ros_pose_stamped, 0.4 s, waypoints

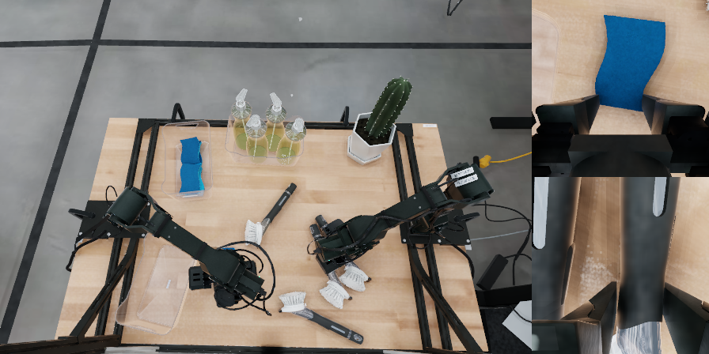R -101 -216 21, -6 -3 -100, 51 -86 0, 28. L -174 150 17, -1 13 -99, 15 -98 -13, 53. Camera -291 27 1039, 40 0 -92, 2 -100 1
right_pose: {position: {x: -0.1015, y: -0.2157, z: 0.0210}, orientation: {x: 0.964, y: 0.263, z: -0.035, w: 0.008}}
right_gripper: {position: 0.0275}
left_pose: {position: {x: -0.1743, y: 0.1503, z: 0.0170}, orientation: {x: -0.995, y: -0.073, z: 0.002, w: 0.066}}
left_gripper: {position: 0.0531}

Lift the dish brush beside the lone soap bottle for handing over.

right_pose: {position: {x: -0.0845, y: -0.1759, z: 0.0916}, orientation: {x: 0.926, y: 0.366, z: 0.087, w: -0.030}}
right_gripper: {position: 0.0000}
left_pose: {position: {x: -0.1004, y: 0.1623, z: 0.1091}, orientation: {x: -0.992, y: -0.104, z: 0.005, w: 0.069}}
left_gripper: {position: 0.0126}
